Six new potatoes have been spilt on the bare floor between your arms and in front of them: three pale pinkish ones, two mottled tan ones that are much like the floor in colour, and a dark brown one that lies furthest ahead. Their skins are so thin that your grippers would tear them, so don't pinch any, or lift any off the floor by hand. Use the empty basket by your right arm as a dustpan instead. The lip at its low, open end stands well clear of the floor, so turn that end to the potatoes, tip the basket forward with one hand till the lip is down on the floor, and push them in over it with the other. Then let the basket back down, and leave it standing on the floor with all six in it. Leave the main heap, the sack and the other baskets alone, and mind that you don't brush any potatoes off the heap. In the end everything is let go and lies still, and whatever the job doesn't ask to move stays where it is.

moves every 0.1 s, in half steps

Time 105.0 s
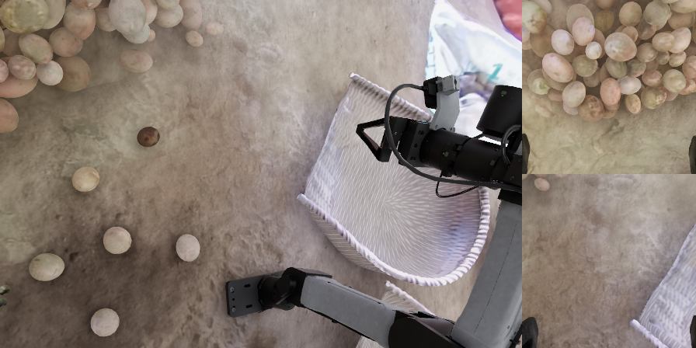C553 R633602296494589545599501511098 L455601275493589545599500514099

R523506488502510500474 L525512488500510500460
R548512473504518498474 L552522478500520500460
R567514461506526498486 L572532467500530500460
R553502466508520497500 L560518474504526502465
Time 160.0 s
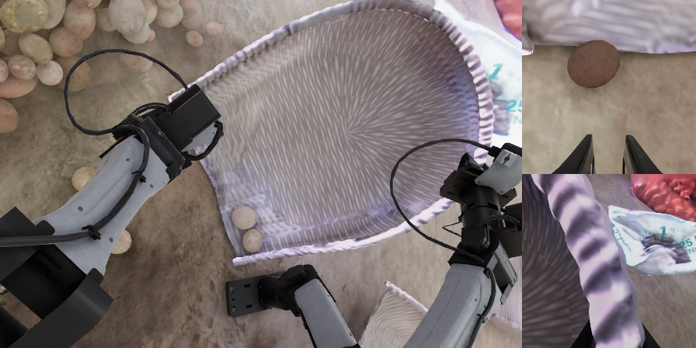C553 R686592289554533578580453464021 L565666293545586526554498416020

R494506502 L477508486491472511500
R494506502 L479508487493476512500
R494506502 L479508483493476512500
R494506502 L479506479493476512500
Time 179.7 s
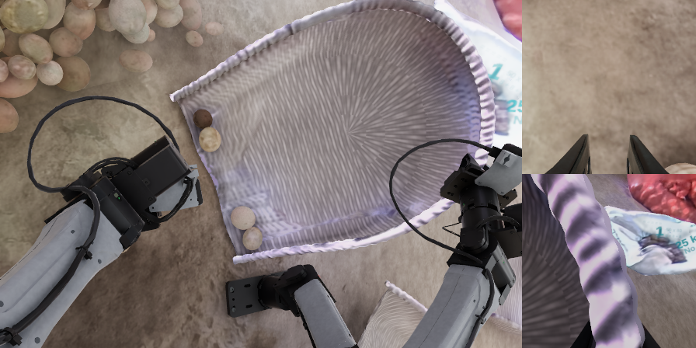C553 R687591288555532577579452463021 L555663267552584514526500403025

R492510505496494502490 L434486433502520496500
R492510505496494502490 L434486433500520496500
R492510505498494502490 L434488435500520496500
R492510505496494502490 L431494431498520498500
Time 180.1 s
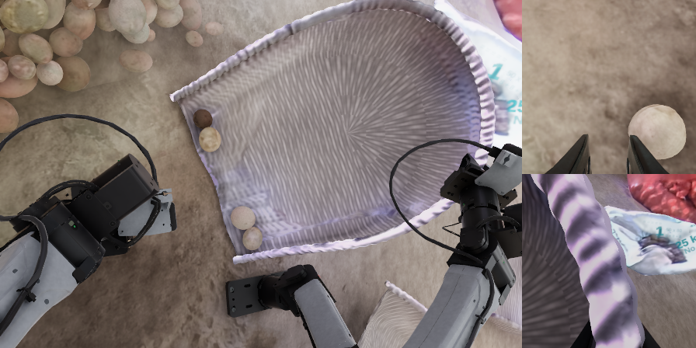C553 R687591288555532577579452463021 L546663259553584512519502402025

R492510505496494502490 L427500425496520500500
R492510505498494502490 L427502423496520500500
R492510505498494502490 L448528440496516500500
R492510505496494502490 L471546460496512498500
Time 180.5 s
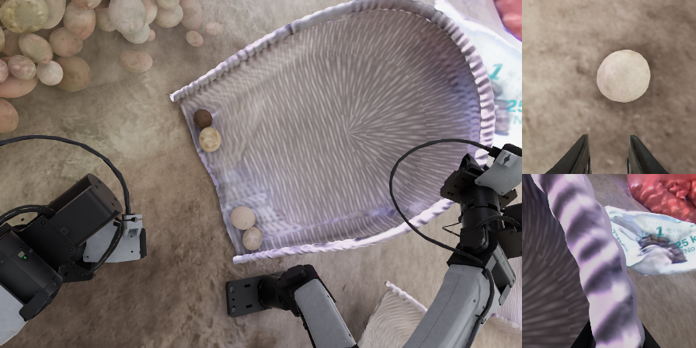C553 R687591288555532577579452463021 L536665251552585509514502401025

R492510505496494502490 L486556475496508498500
R492510505498494502490 L505546488498506496500
R492510505498494502490 L516530495501506492500
R492510505496494502490 L522518498501506492500
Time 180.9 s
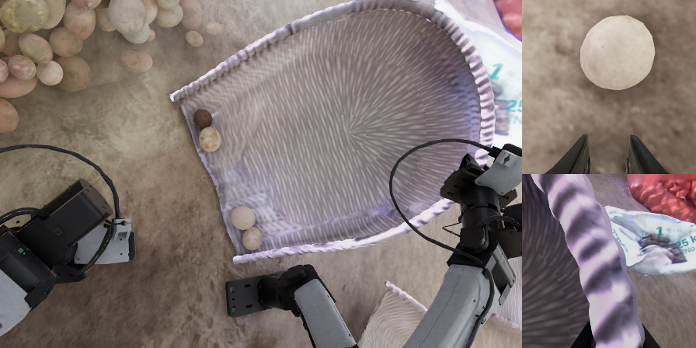C553 R687591288555532577579452463021 L536674250551586507513501401025

R492510505496494502490 L520512495501504492500
R492510505498494502490 L519508491498504494500
R492510505498494502490 L517506491498502494500
R492510505496494502490 L515504491
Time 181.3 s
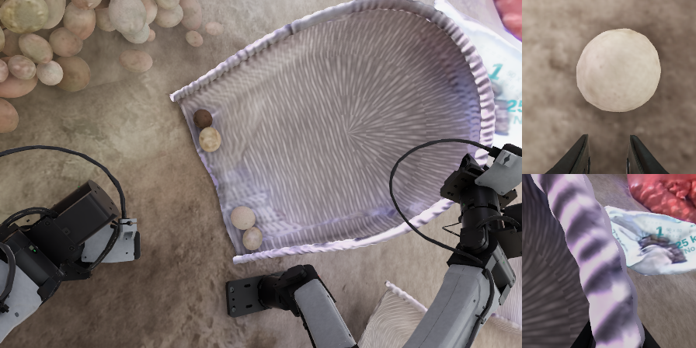C553 R687591288555532577579452463021 L539676250552585507511501401025

R492510505496494502490 L517502493
R492510505498494502490 L515502493
R492510505498494502490 L510500495
R492510505496494502490 L506494498
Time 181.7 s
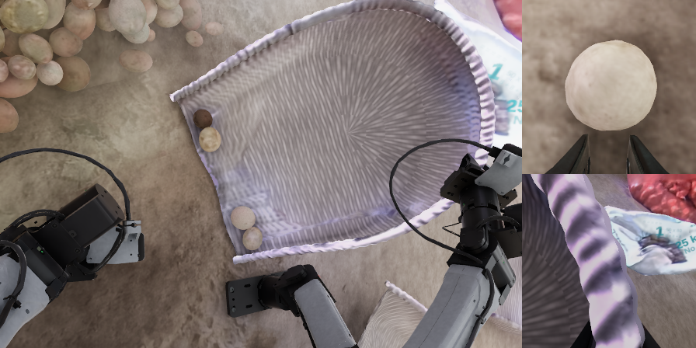C553 R687591288555532577579452463021 L541677250553585506511500401025

R492510505496494502490 L502492498
R492510505496494502490 L500492498
R492510505498494502490 L500492498
R492510505498494502490 L500492498
R492510505496494502490 L500494498
R492510505496494502490 L500494498
R492510505498494502490 L500494498
R492510505496494502490 L500494498
R492510505496494502490 L500494498
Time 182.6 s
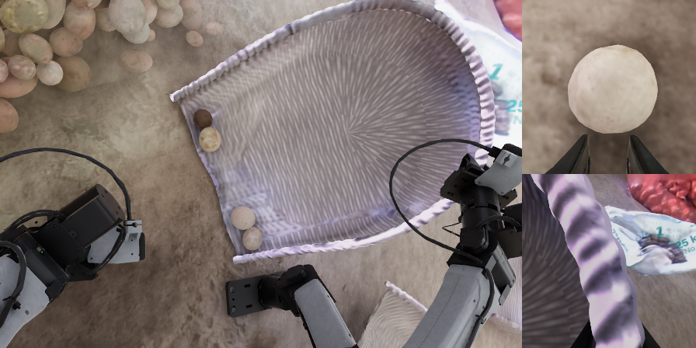C553 R687591288555532577579452463021 L542677250554584507511501401025

R492510505498494502490 L498498498
R492510505498494502490 L498500496
R492510505496494502490 L496502496
R492510505496494502490 L498502496
R492510505498494502490 L498502496
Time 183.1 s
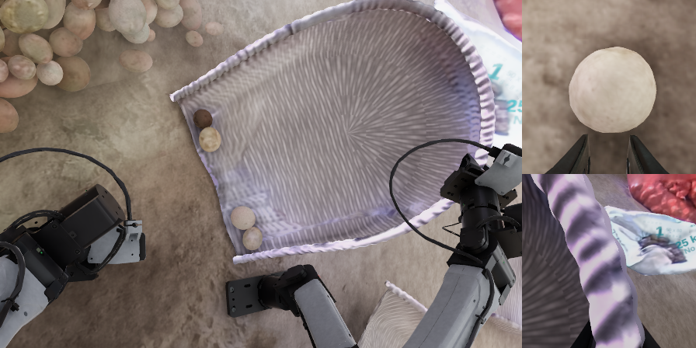C553 R687591288555532577579452463021 L542676250554584507511501401025

R492510505498494502490
R492510505498494502490
R492510505496494502490 L502504494498486502500
R492510505498494502490 L507506490498470502500
R492510505498494502490 L518506495500468502500
R492510505496494502490 L529506510502470502500
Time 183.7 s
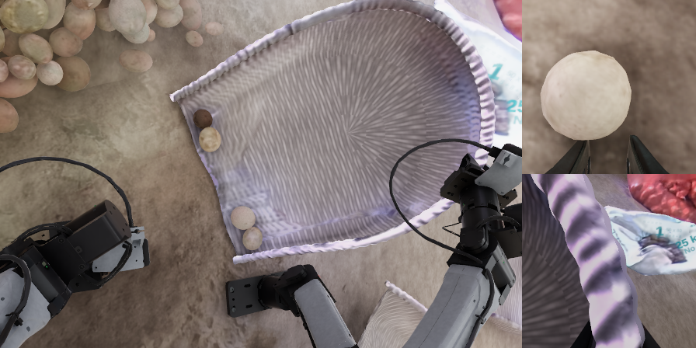C553 R687591288555532577579452463021 L543677246553585508518498402025

R492510505496494502490 L542502529504474500500
R492510505498494502490 L552502536506480500500
R492510505498494502490 L563500538506484496500
R492510505496494502490 L566502535508486497500
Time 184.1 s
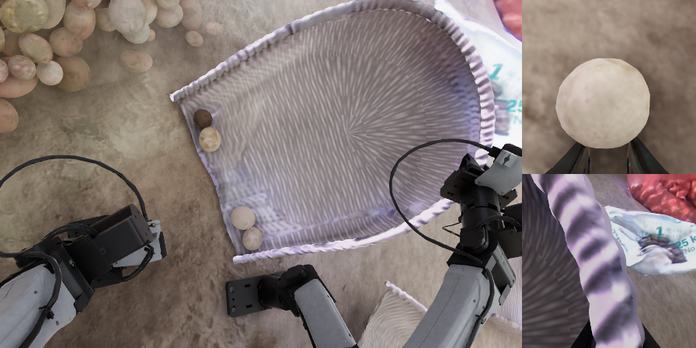C553 R687591288555532577579452463021 L550677249552585511525497403025

R492510505496494502490 L568502535508486495500
R492510505498494502490 L568504535508484495500
R492510505496494502490 L568504537508484495500
R492510505496494502490 L567504539508484495500
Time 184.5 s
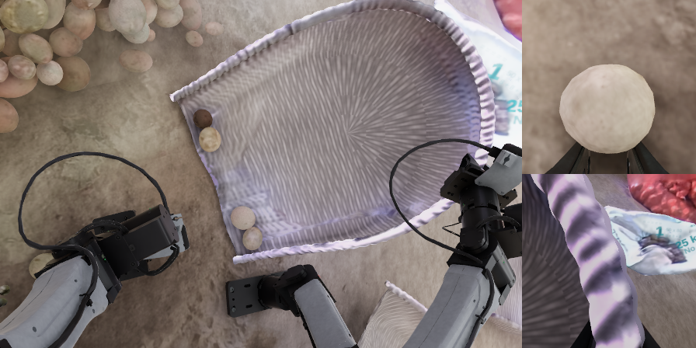C553 R687591288555532577579452463021 L560677252554583514529498404025

R492510505496494502490 L567504539508484495500
R492510505498494502490 L566506537506484494500
R492510505498494502490 L568506537508484495500
R492510505496494502490 L566508537508484497500
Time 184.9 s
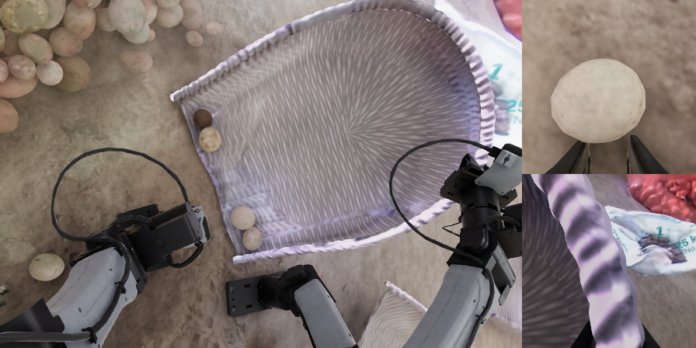C553 R687591288555532577579452463021 L570677255555581518534497406025

R492510505496494502490 L566506537508484495500
R492510505498494502490 L564510537506484496500
R492510505498494502490 L561510538506482496500
R492510505496494502490 L559508538508482497500
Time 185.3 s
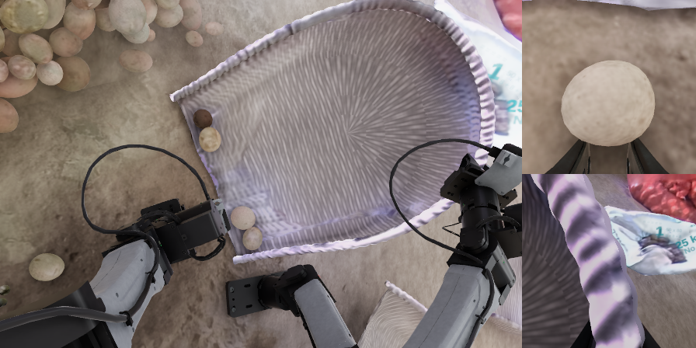C553 R687591288555532577579452463021 L580677259557580521538497408025

R492510505496494502490 L540508531508486499500
R492510505496494502490 L532510526506488500500
R492510505498494502490 L526512526506488500500
R492510505498494502490 L528514526506488500500
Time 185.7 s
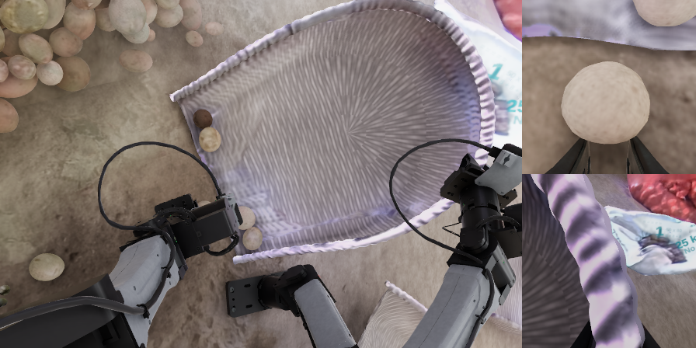C553 R687591288555532577579452463021 L585676262557578524542497409025

R492510505498494502490 L519516521506490502500
R492510505496494502490 L517516519506492502500
R492510505498494502490 L517516517506492502500
R492510505498494502490 L521516519506492502500
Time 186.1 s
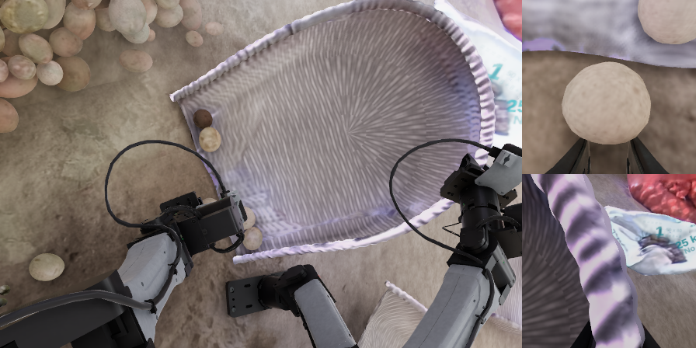C553 R687591288555532577579452463021 L588677263557578525543497410025

R492510505496494502490 L521516519506492502500
R492510505496494502490 L521516519506492502500
R492510505498494502490 L515516515506492502500
R492510505498494502490 L509516513504492504500
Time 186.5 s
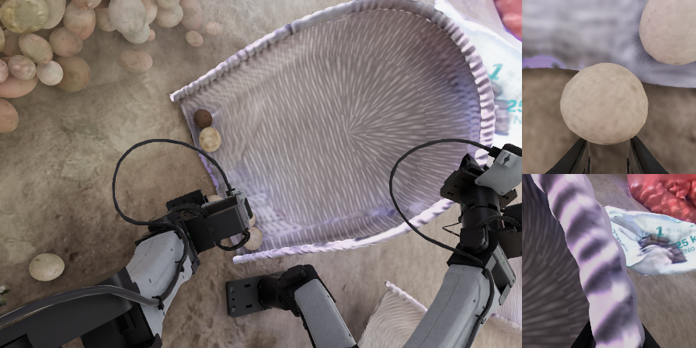C553 R687591288555532577579452463021 L590676264558577526544497410025

R492510505498494502490 L503518510504494504500
R492510505498494502490 L503518512504494504500
R492510505498494502490 L503518512506494504500
R492510505496494502490 L503518510506494504500
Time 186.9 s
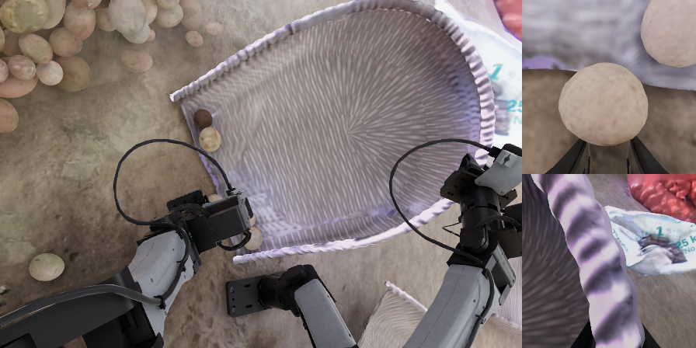C553 R687591288555532577579452463021 L591677264557578527545498411025

R492510505498494502490 L501516510504496502500
R492510505498494502490 L502508506
R492510505496494502490 L500506506
R492510505496494502490 L498506504
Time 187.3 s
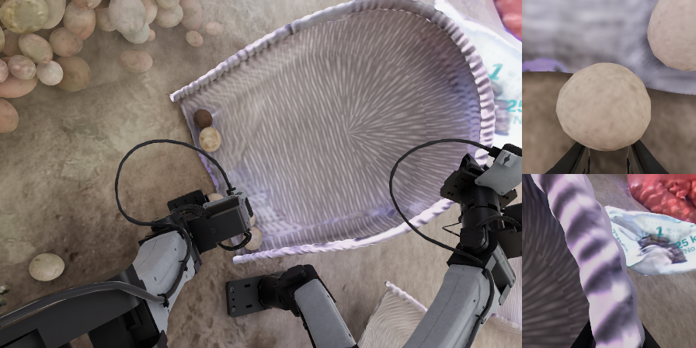C553 R687591288555532577579452463021 L591678265556577529546500411025

R492510505498494502490 L498506502
R492510505498494502490 L496506502
R492510505496494502490 L496506502
R492510505498494502490 L498506500
R492510505498494502490 L498506498
R492510505498494502490 L512488507497500508500
R492510505496494502490 L527470514493500516500
R511530515493494508490 L531460518491500519500
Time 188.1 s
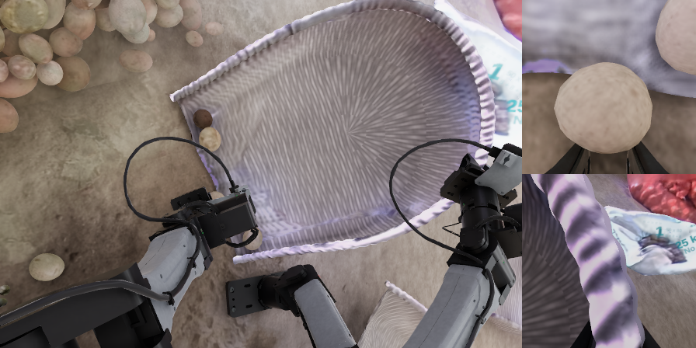C553 R687591288555532577579452463021 L591678266549583527547501412025

R532550524491494515490 L535450516491500513500
R532550524491494515490 L537448515
R540558527489494519490 L541446513500502494500
R540562525488494521490 L543444515501502490500
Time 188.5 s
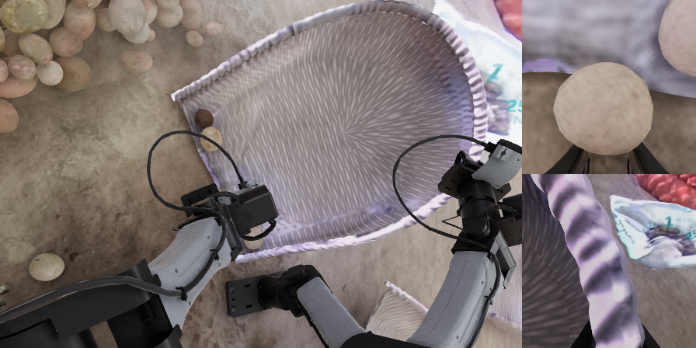C553 R693598292553538576582456465021 L592676266539589522547501412025

R542566525488494523490 L545442515501502490500
R544574525488494525490 L543442517503502486500
R543576523488494525490 L539446513503502486500
R539570523488494525490 L522458504501502492500
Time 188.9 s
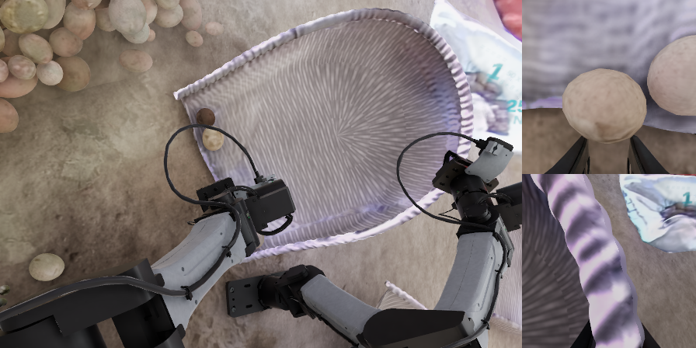C553 R702609295549549573587464466021 L598670269543587524547501412025

R534570524490492523490 L516468501
R530572524492490524490 L512470501
R531576522494490526490 L512472501
R531582520494490526490 L516462501
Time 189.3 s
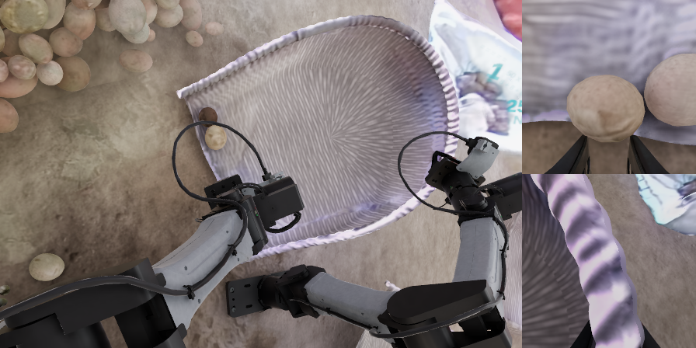C553 R709621298543557571590472468021 L600667270544587525547501412025

R529584520494490528490 L522454504
R517566517496490522490 L518456503
R507546517499490518490 L520448505498502496500
R501542512497492516490 L518444505498502496500
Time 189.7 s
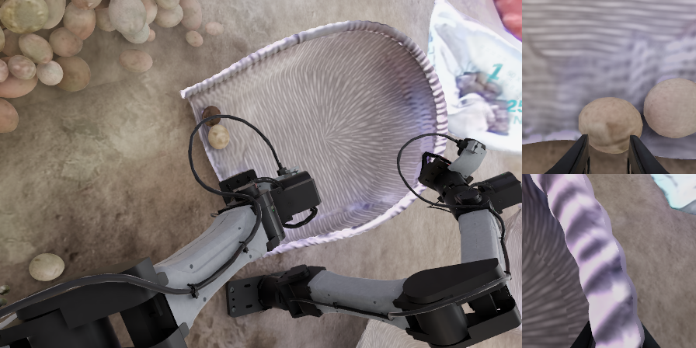C553 R714630300537561570593479469021 L605661273546585525547501412025

R499534508497494514490 L522434506503502492500
R496530506497494512490 L522426504503502488500
R492524503497496512490 L483448487503502490500
R492522503497496510490 L446470474
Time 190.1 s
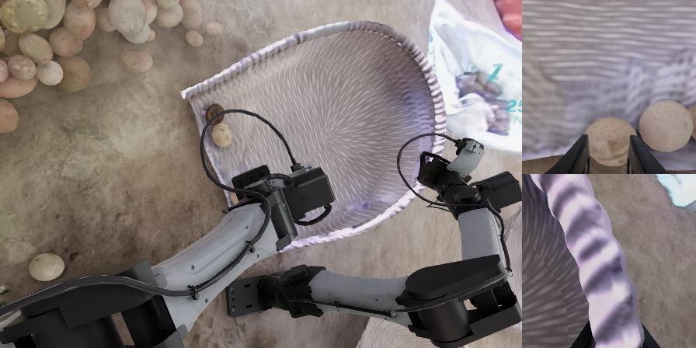C553 R714631300536561571593480470021 L606658273548584526547501412025

R492522503497496510490 L419476460
R492522503497496510490 L446448472503502490500
R486508499500496506490 L461426481507500480500
R478494496500496502490 L459428483508500478500
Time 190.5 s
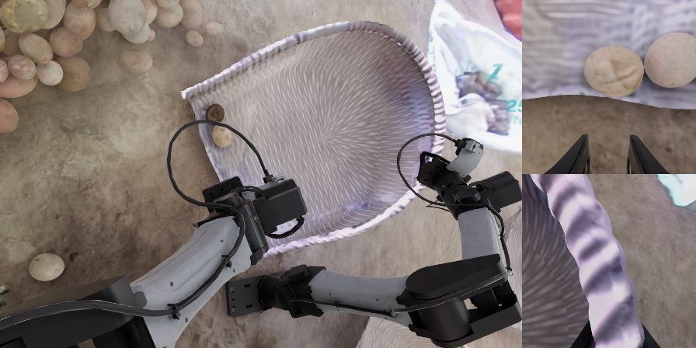C553 R714631301536561571593481470021 L594660267545586525547501412025

R470480494500496500490 L432448471505500484500
R470480494 L449452480503500486500
R466470492502496496490 L451452481505500486500
R465466488502498496490 L447454480505500486500
